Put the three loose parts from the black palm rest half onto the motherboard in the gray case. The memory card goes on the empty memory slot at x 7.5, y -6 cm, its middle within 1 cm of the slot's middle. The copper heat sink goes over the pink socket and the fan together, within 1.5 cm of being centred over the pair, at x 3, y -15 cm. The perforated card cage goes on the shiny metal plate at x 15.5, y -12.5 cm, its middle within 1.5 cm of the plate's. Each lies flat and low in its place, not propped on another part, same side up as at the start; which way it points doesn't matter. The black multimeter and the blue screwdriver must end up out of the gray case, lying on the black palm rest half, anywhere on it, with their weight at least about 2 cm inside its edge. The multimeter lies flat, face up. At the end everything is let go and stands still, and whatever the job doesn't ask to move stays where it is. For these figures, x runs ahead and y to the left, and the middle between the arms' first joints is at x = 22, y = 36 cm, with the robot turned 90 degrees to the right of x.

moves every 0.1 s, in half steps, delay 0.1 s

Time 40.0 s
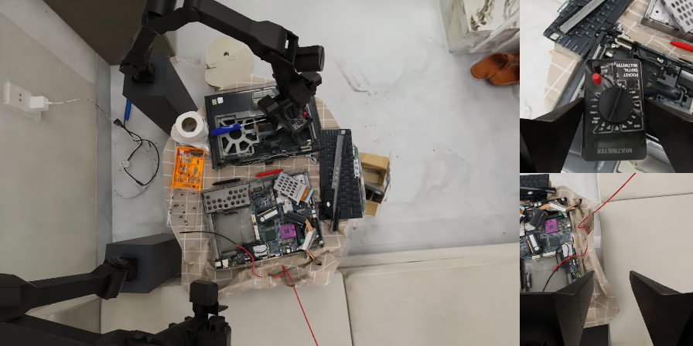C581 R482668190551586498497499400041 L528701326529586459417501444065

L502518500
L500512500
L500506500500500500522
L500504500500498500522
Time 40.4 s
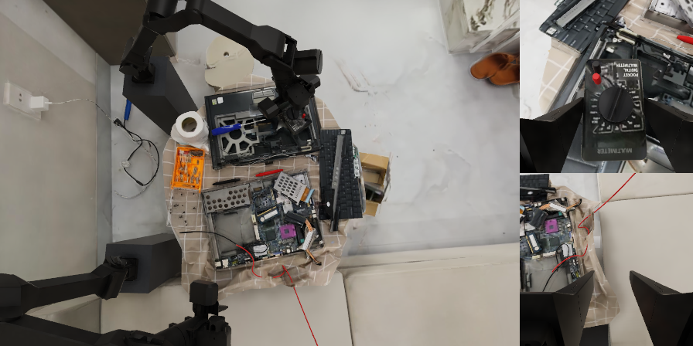C581 R482668190551586498497499400041 L528704327530586459417502444066

L498504500500498500521
hold
hold
hold
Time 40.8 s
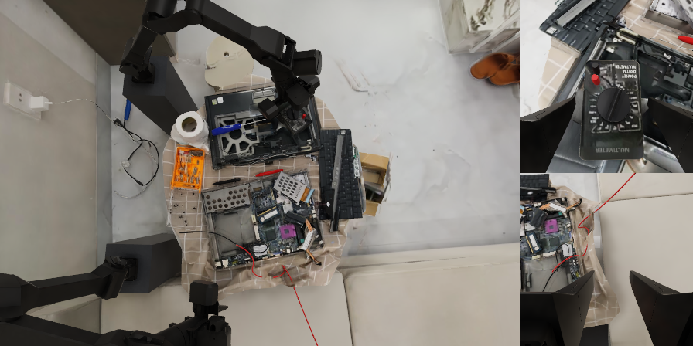C581 R482668190551586498497499400041 L528704326531586459418502443086

hold
L498494502
L498484506
L492460510
L486440516
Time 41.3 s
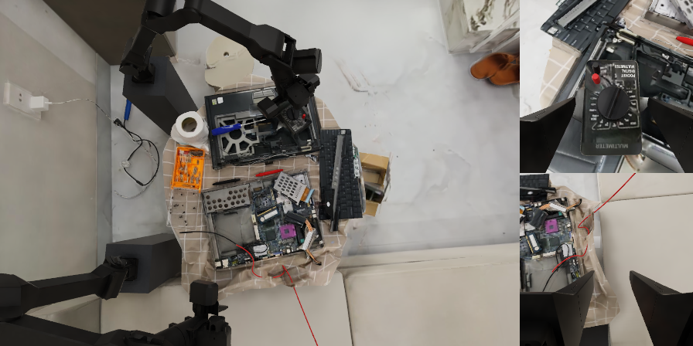C581 R482668190551586498497499400041 L527702327530586459418502443086

L472422520
L460418524
L466440520
L478466512
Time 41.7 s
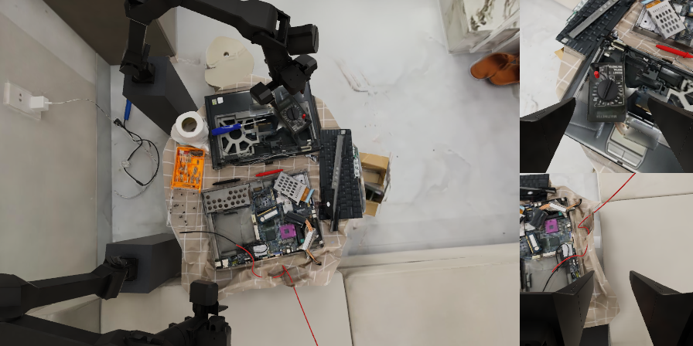C581 R482668190551586498497499400041 L521685332531586459418503443086

L488488504
L496494500
hold
hold
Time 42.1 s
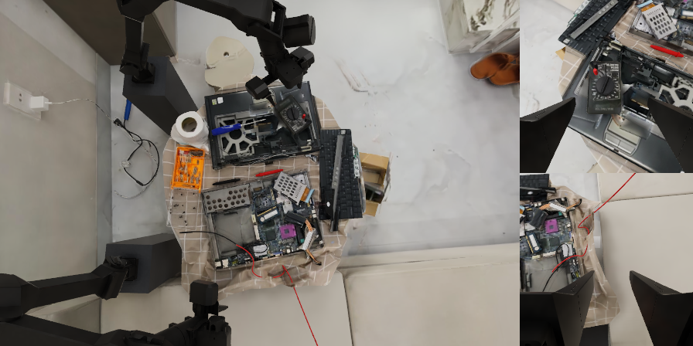C581 R482668190551586498497499400041 L520684332531586459418503443086

hold
hold
hold
hold
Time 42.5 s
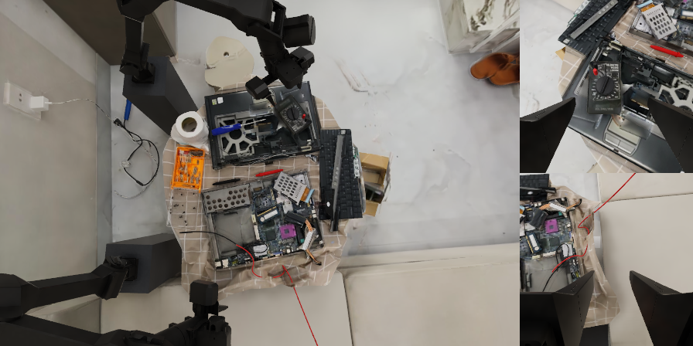C581 R482668190551586498497499400041 L520684332531586459418502443086

hold
hold
hold
hold
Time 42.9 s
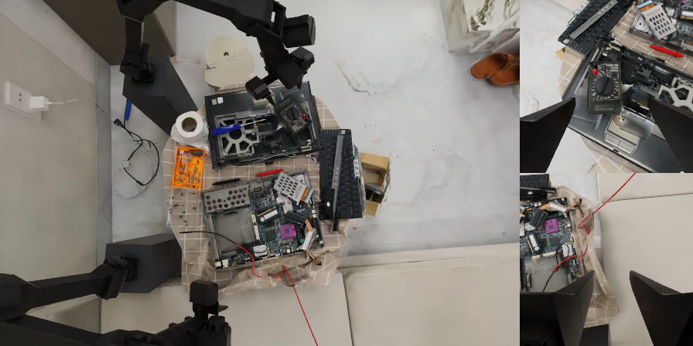C581 R482668190551586498497499400041 L520684332531586459418502443086

hold
hold
hold
hold
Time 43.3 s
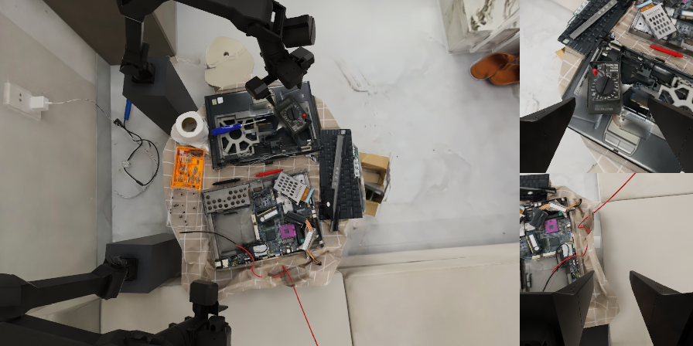C581 R482668190551586498497499400041 L520684332531586459418502443086

done
